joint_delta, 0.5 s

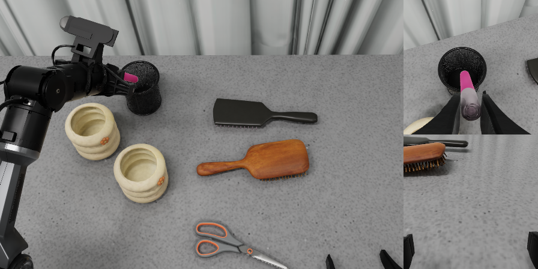R joints 8 -1 0 -6 25 4, 172 -296 41, 94 10 -33, 10 -99 0, 100. L joints -14 103 -117 -8 64 8, 473 165 230, 64 -26 -73, -38 -93 0, 16. Camera -1 -4 861, 48 1 -88, 0 -100 -1

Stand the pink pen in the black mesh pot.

L494511480531466463484
